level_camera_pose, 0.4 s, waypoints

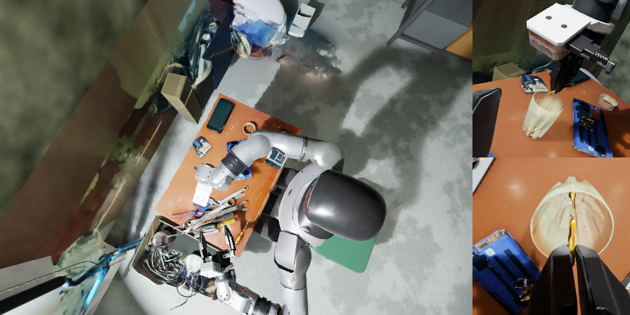R -83 826 91, 1 100 1, -94 1 35, 3. L -68 742 -76, -25 1 97, 91 -34 24, 77. Camera 933, 0 98 21, 100 0 0
R479706273501600501406501535003 L483685231475501597591466524077

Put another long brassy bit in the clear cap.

R479712273501600500406501534000 L483685231475501597591466524078
